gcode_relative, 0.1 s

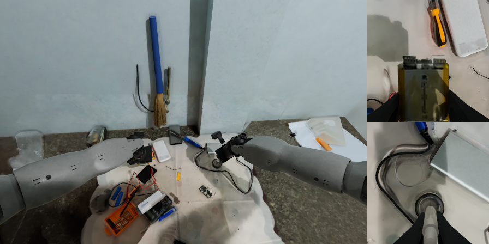R 659 -121 82, 35 24 -91, 56 -83 0, 14. L 615 246 122, 34 4 -94, 12 -99 0, 51. Base. Camera 159 60 850, 69 0 -72, 0 -100 0

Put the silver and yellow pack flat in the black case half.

T1 G91 G1 X0.0 Y-0.3 Z-1.7 A0.0 B0.0 C0.0 S8.2
T2 G91 G1 X0.0 Y0.0 Z0.0 A0.0 B0.0 C0.0 S40.8
